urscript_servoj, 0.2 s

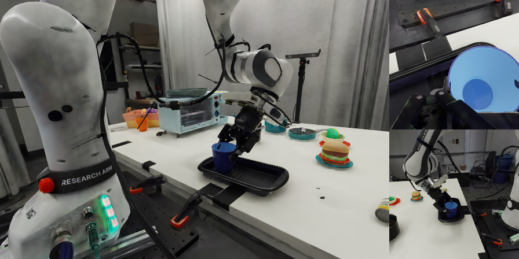R joints -17 24 3 -124 3 105 4, 356 -73 58, -64 22 -74, 33 94 0, 75. Camera -84 -415 289, 66 70 -25, 72 -70 -6
servoj([-0.2960, 0.4160, 0.0517, -2.1592, 0.0554, 1.8411, 0.0665])
rq_move(37)

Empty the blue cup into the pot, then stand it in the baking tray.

servoj([-0.2978, 0.4243, 0.0545, -2.1578, 0.0592, 1.8574, 0.0641])
rq_move(153)
